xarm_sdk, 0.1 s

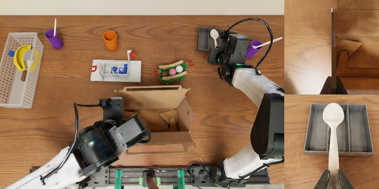R 493 -290 101, 74 -8 -67, -11 -99 0, 10. L 173 112 183, 50 4 -86, 5 -100 -1, 3. Camera 61 33 788, 33 -1 -94, 0 -100 1
right.set_servo_cartesian([493.5, -290.4, 100.6, -179.8, -48.2, -6.8])
right.set_gripper_position(94)
left.set_servo_cartesian([173.5, 111.6, 183.2, -179.1, -30.2, 2.5])
left.set_gripper_position(24)

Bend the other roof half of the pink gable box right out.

right.set_servo_cartesian([488.0, -297.1, 79.9, -179.7, -47.7, -8.4])
right.set_gripper_position(0)
left.set_servo_cartesian([173.7, 111.3, 183.2, -179.1, -30.2, 2.5])
left.set_gripper_position(0)
